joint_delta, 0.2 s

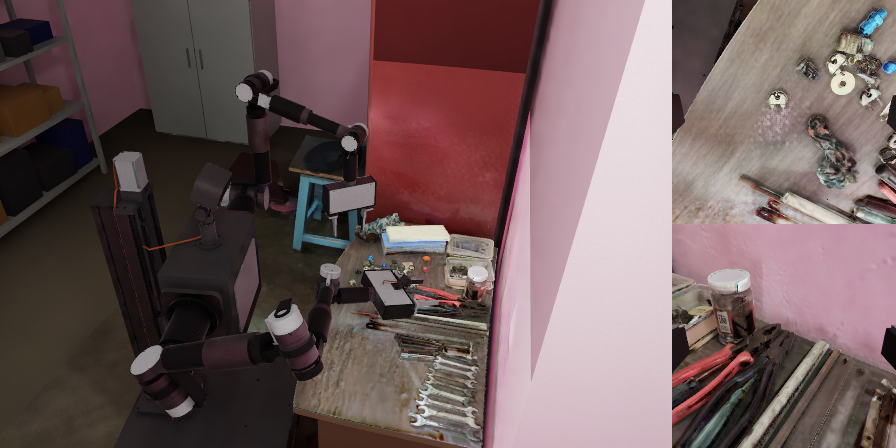R joints 26 80 -13 -106 30 63 99, 656 -15 147, 88 41 -22, 42 -91 0, 82. L joints -90 88 74 -104 2 -76 47, 426 222 173, 0 0 -100, 89 45 0, 82. Torso joints 227. Base. Camera 530 -1171 1146, -9 82 -56, 99 10 0

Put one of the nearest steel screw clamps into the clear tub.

L519512494490494539492500 B500500500
